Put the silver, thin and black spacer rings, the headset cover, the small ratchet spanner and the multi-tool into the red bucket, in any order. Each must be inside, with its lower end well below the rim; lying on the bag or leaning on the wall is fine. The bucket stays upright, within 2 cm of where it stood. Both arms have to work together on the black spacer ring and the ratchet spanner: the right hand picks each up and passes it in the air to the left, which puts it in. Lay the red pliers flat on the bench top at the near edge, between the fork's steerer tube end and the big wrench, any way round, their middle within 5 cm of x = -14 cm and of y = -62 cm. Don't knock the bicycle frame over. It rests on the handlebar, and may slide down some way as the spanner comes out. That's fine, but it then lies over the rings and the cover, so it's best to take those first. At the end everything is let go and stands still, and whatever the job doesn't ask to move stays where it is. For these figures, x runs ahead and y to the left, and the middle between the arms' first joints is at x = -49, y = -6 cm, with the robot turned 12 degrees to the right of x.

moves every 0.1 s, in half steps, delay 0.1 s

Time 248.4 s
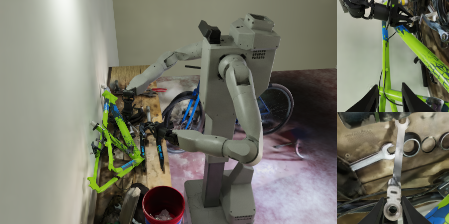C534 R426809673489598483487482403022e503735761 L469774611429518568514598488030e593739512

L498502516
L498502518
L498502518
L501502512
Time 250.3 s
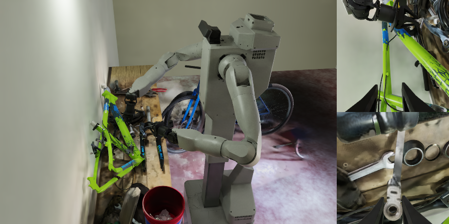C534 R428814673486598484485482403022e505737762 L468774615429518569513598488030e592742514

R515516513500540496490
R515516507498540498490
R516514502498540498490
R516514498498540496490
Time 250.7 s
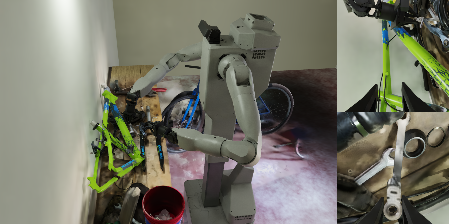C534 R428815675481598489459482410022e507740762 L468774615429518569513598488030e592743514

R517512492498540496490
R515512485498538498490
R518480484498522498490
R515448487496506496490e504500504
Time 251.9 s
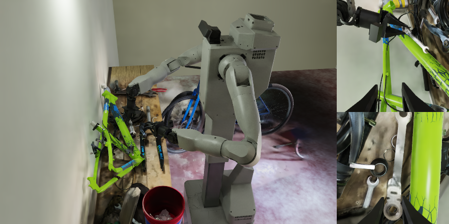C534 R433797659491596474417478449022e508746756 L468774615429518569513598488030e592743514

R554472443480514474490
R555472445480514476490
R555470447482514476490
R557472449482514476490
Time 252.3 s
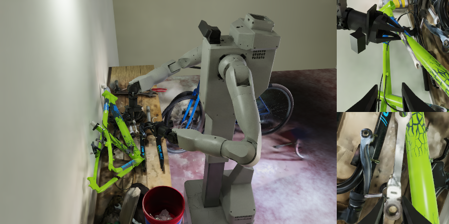C534 R442790650502593463409486462022e510750753 L468774615429518569513598488030e592743514

R557472447482514476490
R559472447480514476490
R557476453482512476490
R550480461486510481490
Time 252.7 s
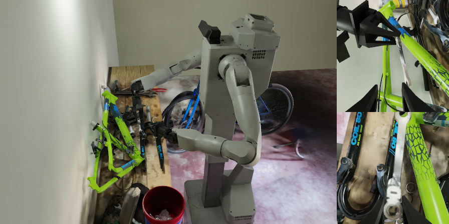C534 R451784641511587452404497473022e512754751 L468774615429518569513598488030e592743514

R539486466489508485490
R524490476493504491490e516522483
R520490482493504491490e516522483
R522492482493504491490
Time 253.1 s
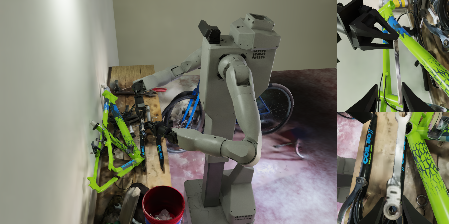C534 R457781636515583446402504479022e515758748 L468774615429518569513598488030e592743514

R526494482495502491490
R522494482495502491490
R518490484493502493490
R517490486493502493490
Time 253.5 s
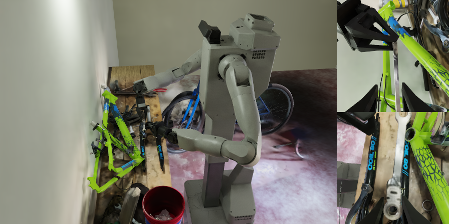C534 R459780634517581444402507481022e517760746 L468774615429518569513598488030e592743514

R519494486495502493490
R517494486495502493490
R511494489496502496490
R507496493
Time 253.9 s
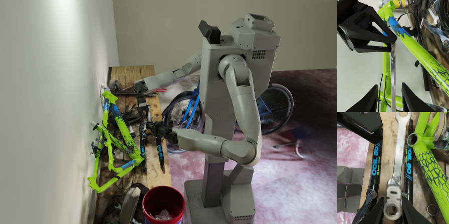C534 R462779632519579442402510482022e518762745 L468774615429518569513598488030e592743514

R505498494
R505498494
R505498494
R504498496
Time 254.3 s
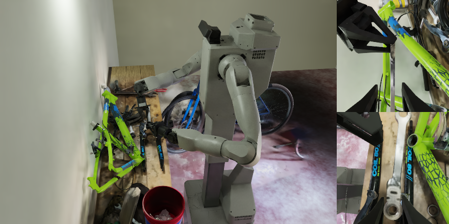C534 R462779632519579441402511483022e518762745 L468774615429518569513598488030e592743514

hold
hold
hold
hold
R506498505512496505490 L517490512498506500470
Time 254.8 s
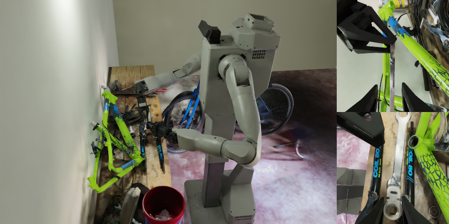C534 R462779632519578441402511483022e518762745 L468774615429518569513598488030e592742514

R509498509525494508490 L532478521496512498470
R509492513529490513490 L546472526496512498484
R496482518525488516490 L546476520496508498500
R494482522517480516490 L531490511
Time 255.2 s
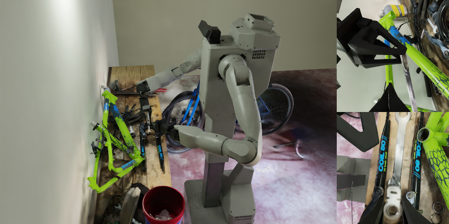C534 R467779632519586453403510478022e513757746 L474770620434519572513598485000e593740512

R498484520509472513490 L514502503
R504488518503468510490 L502504498
R506492519503468510490 L500506496
R506494521505468509490e472454521 L502504496
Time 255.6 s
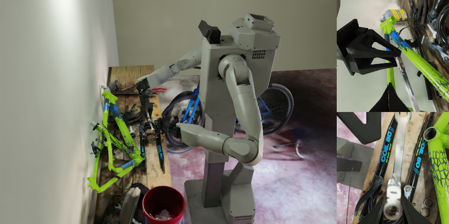C534 R468776634521589461408504460022e507750748 L477768621435520573513598485000e593738511

R504490518505468511490e466446523 L502504498
R495486516501482508490 L498528502
R485486511499496506490 L496552504
R491496505 L493568513
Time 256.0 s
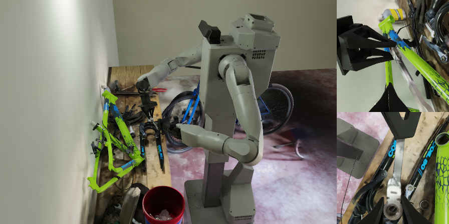C534 R469775636523591466417500445022e503744751 L477772620435521573513598484000e594739512

R500504504e487476511 L492564523
Re485472513 L487566531
R500482498 L481564534
R500480496 L472550544
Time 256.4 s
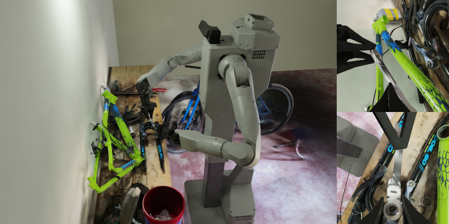C534 R469777638522592468416501446022e503742753 L474783624434519573513598485000e593748518

R505496494 L471548550
R508504497 L471540555
R508504497e489478507 L468530559
R504500498e487476507 L492508519
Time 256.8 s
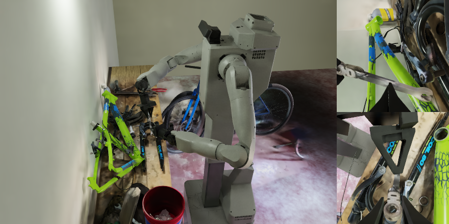C534 R468776637522592467416501446022e502740753 L469792632434521572514598485000e589757526

L520490478
R505502513514496505490 L539488445
R504518524531494515490 L542496434
R503516528538492522490 L542496436500500498530
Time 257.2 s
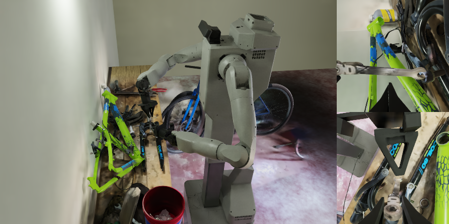C534 R471775638523593472418503443021e499736753 L472790629434520573513598485000e591755524

R498502522534492523490e451422487 L542494440500500496530
R492498521530494523490e451416487 L539492445504498496523
R486498525528496521490e457420488 L531494453504496496506e533458473
R486498523526496519490 L526498460505496494500e528468481
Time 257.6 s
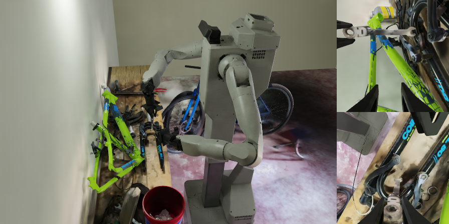C534 R475777641514599494421507439021e492726750 L478789617433520572515598487029e597745516

R485496513515498511490 L518502480
R485498511511500511490 L517500488504500496500
R486506517511500511490e482456496 L512496483
R488508517513500509490e480452494 L512496481502498498500
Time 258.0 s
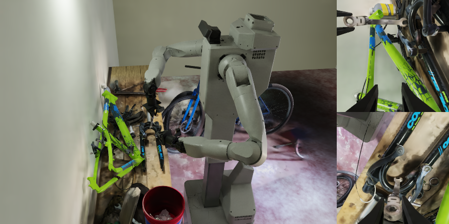C534 R475777643508600504423509437021e488719748 L481789612432520571518598489029e600741513

R487500513509500509490 L508496483
R483496508507500509490 L509496487502498498500
R489504513509500509490 L509496487
R489508515511500509490 L507496485504498498500
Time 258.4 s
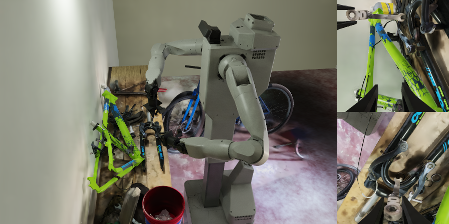C534 R476777644505599510423510437021e485714746 L483789609432520570519598490029e601738511

R489506513509500507490 L505496486
R485502511505502507490 L503498492
R481502510501502506490
R481504510501502506490
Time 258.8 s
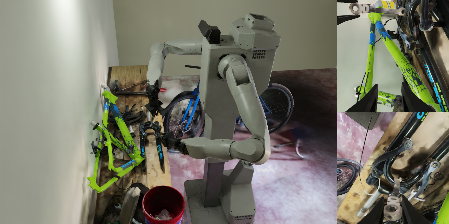C534 R477777645504599514424512436021e484712744 L483788607431520570520598492029e602735510

R483506512502502504490e497486506
R485506513502504504490
R485502509
R495504506
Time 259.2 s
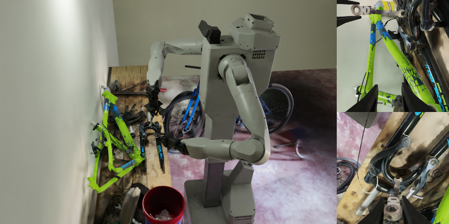C534 R475777645501599515424510436021e484710744 L483788607431519570519598492029e602735510

R496502504
hold
hold
hold
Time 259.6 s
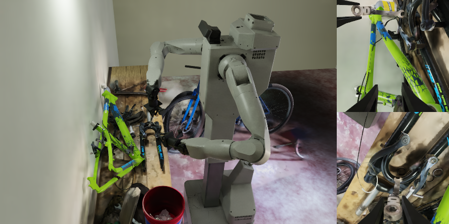C534 R474777646501599514423510437021e484710745 L483788607431519570519598492029e602735510

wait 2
R500526502505498507490 L512496477502496498500
R500552504509496511490 L522494454507494495500
R500568502513494513490 L532498439507494493500
R502566496511494513490 L532502437505492492500
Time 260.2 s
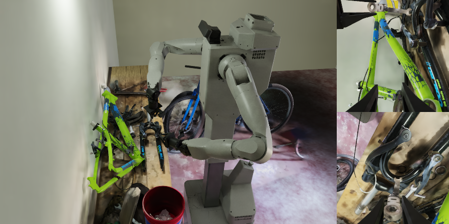C534 R474783648497598519423510437021e484711744 L486786602430517569521598497029e603729507

R498560498509496511490e506544476 L532502439505492490500
R496556502507496509490e513554487 L534502441505494490500
R491556507504498504490 L532498441505494492500
R493552511 L532500441505494492500
